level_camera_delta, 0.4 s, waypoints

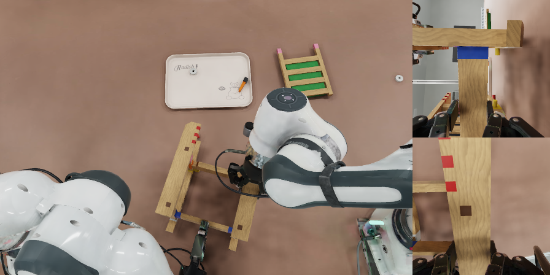R 95 852 162, -11 95 -30, 96 2 -27, 43. L -29 955 85, 24 4 97, 0 100 -5, 38. Camera 1034, -2 94 35, 100 2 0

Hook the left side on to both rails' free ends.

R501500500501500500460 L501500501500500500468
